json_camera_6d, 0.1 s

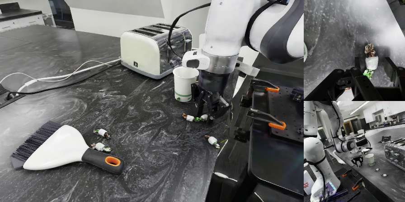R 168 49 557, 1 80 59, 47 52 -71, 44. Camera 385, 0 -81 -59
{"arm": {"position": [0.168, 0.049, 0.557], "rotation": [0.880, -0.285, 0.379, 0.474, 0.520, -0.710], "gripper": 0.044}}

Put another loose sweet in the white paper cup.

{"arm": {"position": [0.168, 0.049, 0.557], "rotation": [0.881, -0.284, 0.378, 0.473, 0.520, -0.711], "gripper": 0.004}}
